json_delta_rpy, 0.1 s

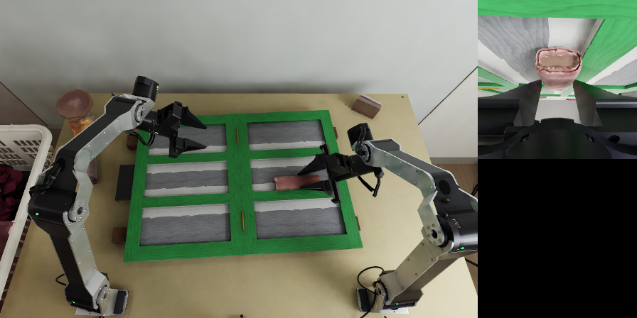R 305 -173 70, -4 81 -58, -100 -7 -2, 38. L 412 111 133, 4 -82 -57, 100 4 0, 61. Camera -1 15 810, 45 -1 -89, 0 -100 1

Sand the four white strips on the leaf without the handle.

{"right": {"position": {"x": 0.2, "y": -5.3, "z": -0.1}, "grip": 0.00}, "left": {"grip": 0.71}}
